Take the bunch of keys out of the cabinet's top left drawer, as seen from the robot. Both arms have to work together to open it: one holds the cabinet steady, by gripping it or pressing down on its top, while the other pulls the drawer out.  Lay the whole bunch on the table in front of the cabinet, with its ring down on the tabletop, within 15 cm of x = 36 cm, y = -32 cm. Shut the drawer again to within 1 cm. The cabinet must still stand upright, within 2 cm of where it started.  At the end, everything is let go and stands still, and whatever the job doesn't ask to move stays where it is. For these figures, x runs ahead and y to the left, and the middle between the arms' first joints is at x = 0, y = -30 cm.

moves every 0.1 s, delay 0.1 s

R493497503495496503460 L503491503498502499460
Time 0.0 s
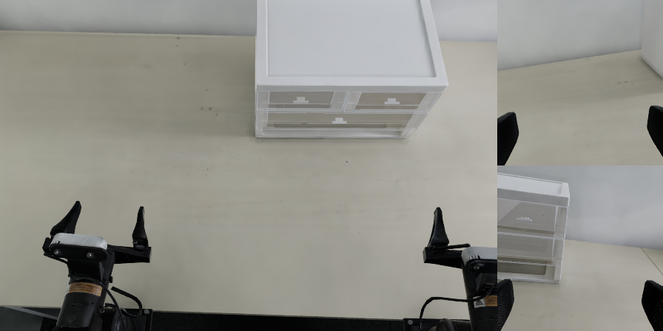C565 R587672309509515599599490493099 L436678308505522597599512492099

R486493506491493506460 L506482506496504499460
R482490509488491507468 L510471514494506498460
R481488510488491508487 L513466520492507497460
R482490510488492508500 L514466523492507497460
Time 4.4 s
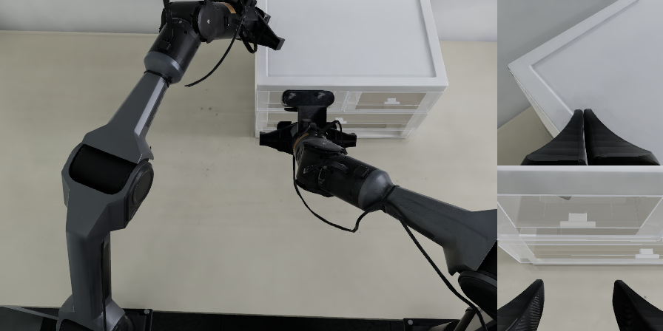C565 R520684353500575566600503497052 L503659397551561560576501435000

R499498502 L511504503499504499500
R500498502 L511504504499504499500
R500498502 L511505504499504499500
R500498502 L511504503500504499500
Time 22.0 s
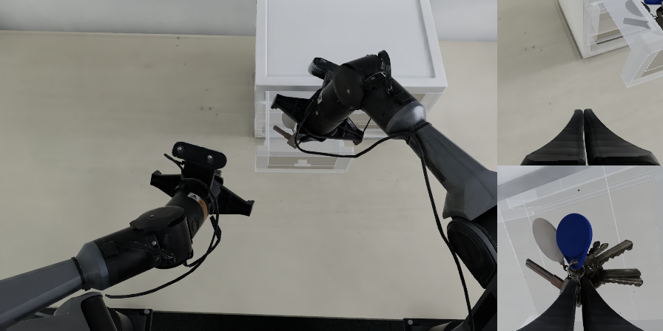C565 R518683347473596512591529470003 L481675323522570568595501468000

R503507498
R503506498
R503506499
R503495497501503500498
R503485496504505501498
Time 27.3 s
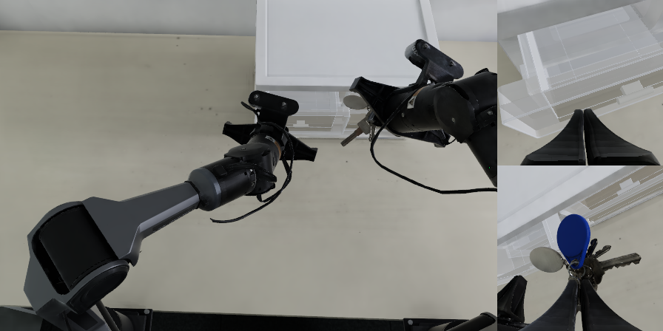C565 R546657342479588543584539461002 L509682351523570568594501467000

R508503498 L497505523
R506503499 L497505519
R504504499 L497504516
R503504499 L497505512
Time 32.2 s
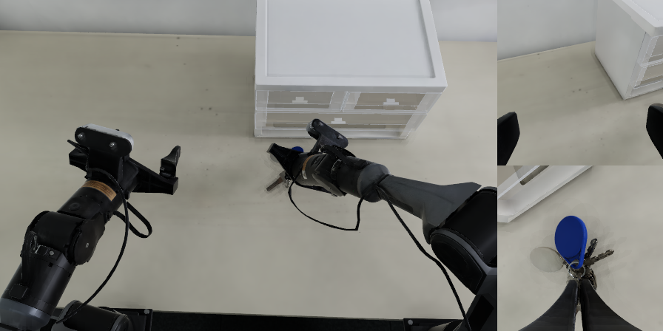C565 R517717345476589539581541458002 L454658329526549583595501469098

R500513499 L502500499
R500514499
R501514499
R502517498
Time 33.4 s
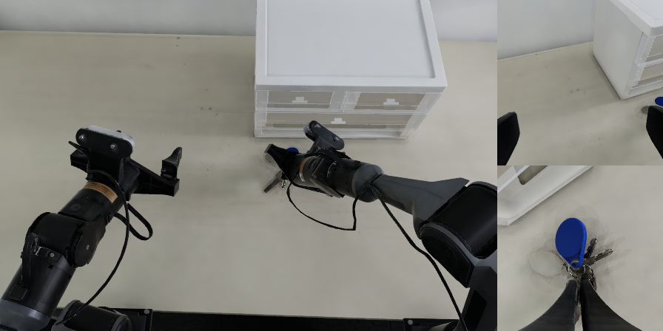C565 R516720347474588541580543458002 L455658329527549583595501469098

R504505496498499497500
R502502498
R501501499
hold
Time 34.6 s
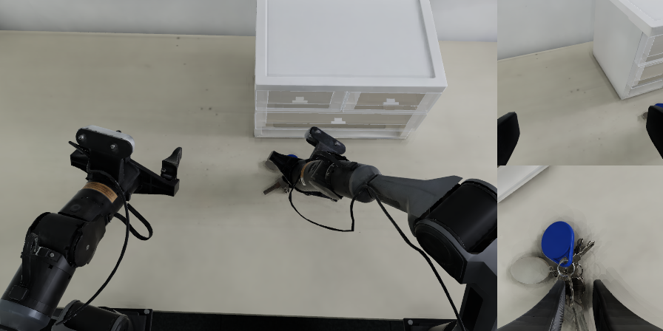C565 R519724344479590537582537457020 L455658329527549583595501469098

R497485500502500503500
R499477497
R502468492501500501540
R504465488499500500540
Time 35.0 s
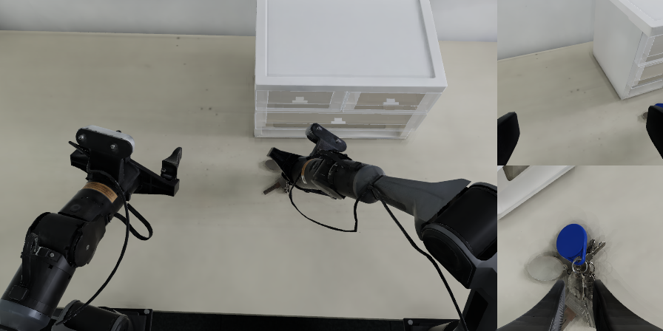C565 R518721345476589539581540458020 L455658329527549583595501469098

R506460480498500499540
R507457475498500499540
R507455472499500499531
R507456472499500498514
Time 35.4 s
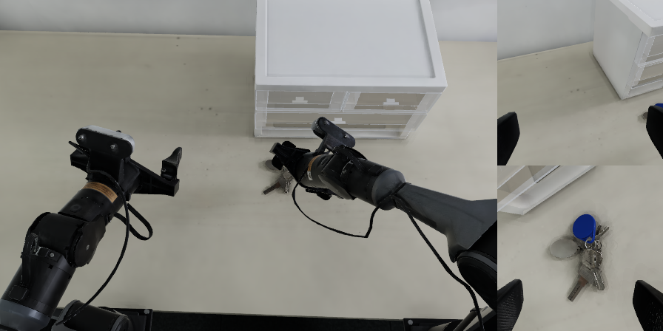C565 R518705339475588540581542458090 L455658329527549583595501469098

R507465476
R506473481
R503484489
R500490495
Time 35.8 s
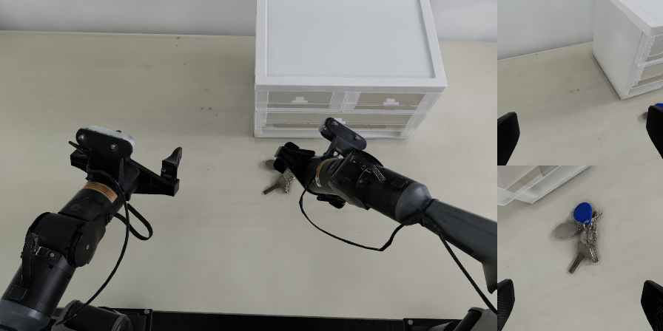C565 R520694332477589539582539459098 L455658329527549583595501469098

R499495499
R498495500
R498495500
R498495500
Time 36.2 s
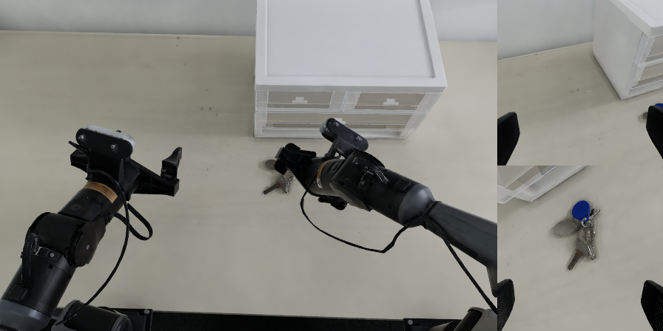C565 R520694331477589539582539459098 L455658329527549583595501469098

R499496500
R499498500
hold
hold
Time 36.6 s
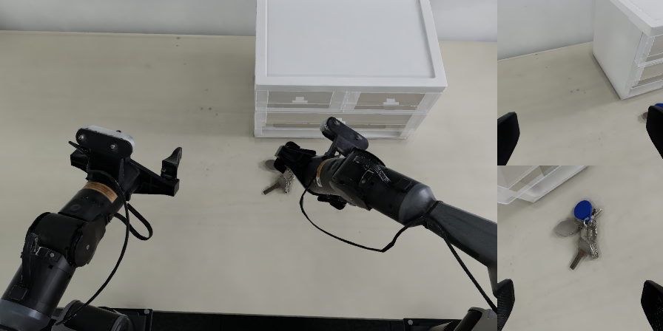C565 R520693331477589539582540458098 L455658329527549583595501469098

hold
hold
hold
hold
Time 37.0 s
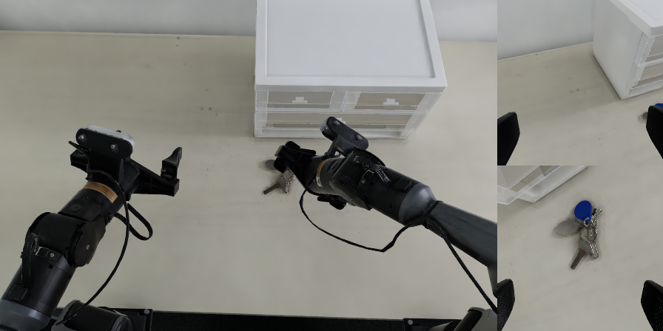C565 R520693331477589539581540458098 L455658329527549583595501469098

hold
hold
hold
hold
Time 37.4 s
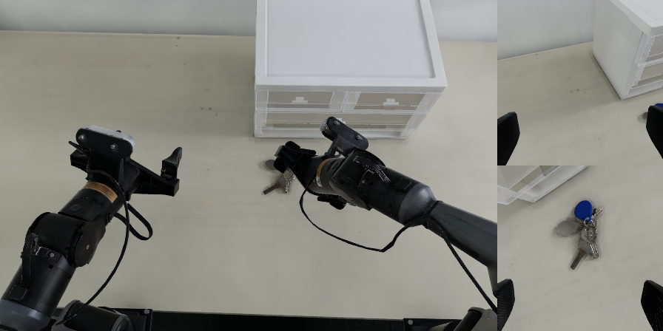C565 R520693331477589539581540458098 L455658329527549583595501469098

hold
hold
hold
hold
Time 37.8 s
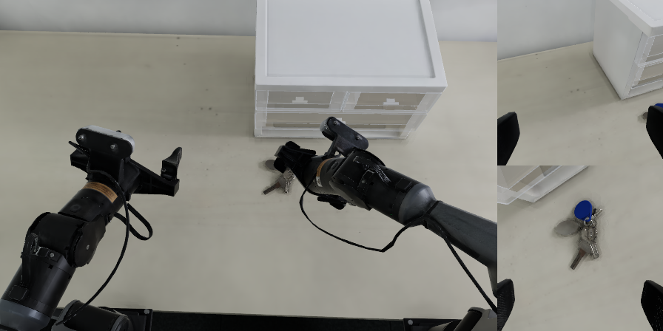C565 R520693331477589539581540458098 L455658329527549583595501469098

done
